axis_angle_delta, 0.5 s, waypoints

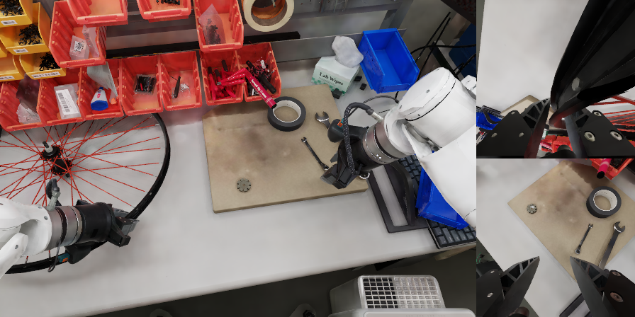R 579 -215 157, 20 28 -94, 82 -58 0, 50. L 511 229 90, 36 -43 -83, 61 78 -14, 15. Camera 270 6 771, 49 -2 -87, -4 -100 0

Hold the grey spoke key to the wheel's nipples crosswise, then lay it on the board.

left position: -0.1 -0.1 0.0; gripper: 2.9
